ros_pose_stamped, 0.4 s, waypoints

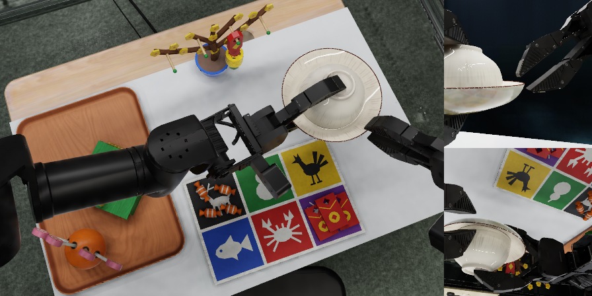R 373 -230 163, 57 57 -60, 42 42 80, 23. L 446 -164 164, 50 -87 0, 0 0 -100, 78. Camera 150 39 877, 26 0 -96, -1 -100 0
right_pose: {position: {x: 0.3734, y: -0.2302, z: 0.1628}, orientation: {x: 0.343, y: 0.826, z: 0.413, w: 0.171}}
right_gripper: {position: 0.0235}
left_pose: {position: {x: 0.4465, y: -0.1641, z: 0.1645}, orientation: {x: -0.182, y: 0.685, z: -0.682, w: 0.182}}
left_gripper: {position: 0.0783}

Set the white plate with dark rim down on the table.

right_pose: {position: {x: 0.3826, y: -0.2236, z: 0.1545}, orientation: {x: 0.344, y: 0.826, z: 0.413, w: 0.172}}
right_gripper: {position: 0.0240}
left_pose: {position: {x: 0.4464, y: -0.1641, z: 0.1645}, orientation: {x: -0.181, y: 0.685, z: -0.682, w: 0.181}}
left_gripper: {position: 0.0371}
